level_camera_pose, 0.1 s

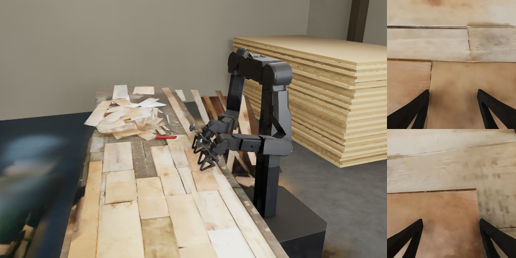R 6 779 1803, -62 77 -15, -13 8 99, 77. L 37 779 1595, -64 76 -5, -16 -6 99, 63. Camera 798, 0 34 94, 100 0 0
R502695701438577485487508599077 L509695649436576495484494599063

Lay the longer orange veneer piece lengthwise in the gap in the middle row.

R501689700437576483486510598077 L508688650433574496485492599062
